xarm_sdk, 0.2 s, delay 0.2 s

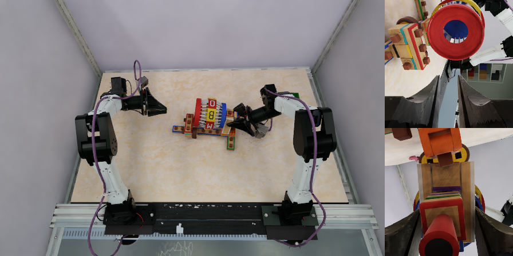R 368 -101 114, -6 83 -55, -97 7 22, 63. L 393 179 166, 18 -97 -18, -14 -20 97, 22. Camera -157 25 959, 50 4 -87, 1 -100 -4
right.set_servo_cartesian([367.8, -101.2, 114.4, 158.7, 53.6, -111.7])
right.set_gripper_position(561)
left.set_servo_cartesian([393.3, 178.6, 165.5, 100.4, -10.1, 8.8])
left.set_gripper_position(196)

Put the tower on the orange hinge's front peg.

right.set_servo_cartesian([367.2, -102.5, 104.3, 171.4, 52.2, -104.9])
right.set_gripper_position(437)
left.set_servo_cartesian([393.4, 178.7, 165.7, 100.4, -10.1, 8.7])
left.set_gripper_position(195)
